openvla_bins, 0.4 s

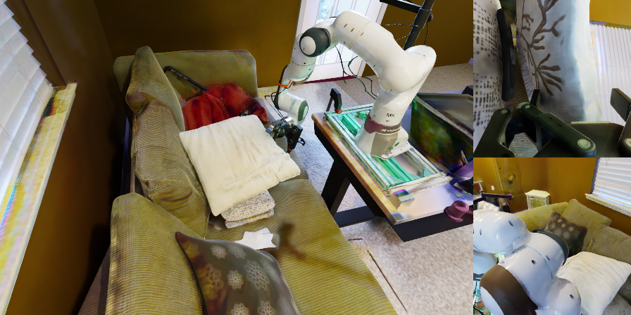R 131 -84 1234, -64 41 -65, 19 -73 -65, 88. Camera 1065, 0 -71 -70

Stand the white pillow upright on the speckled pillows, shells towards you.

128 128 128 128 128 128 253
